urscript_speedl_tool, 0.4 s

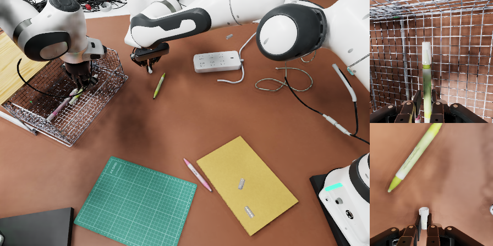R -166 702 709, -7 100 1, -92 -6 -39, 13. L -399 665 577, -28 96 5, 86 27 -42, 20. Camera 716, -2 85 53, 100 3 0

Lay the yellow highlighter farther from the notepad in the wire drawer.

speedl(in_tool([0.016, -0.004, -0.115, -0.01, -0.05, 0.22]), a=5) # right
rq_move(255) # right
speedl(in_tool([-0.007, 0.011, -0.126, -0.05, 0.01, -0.03]), a=5) # left
rq_move(139) # left
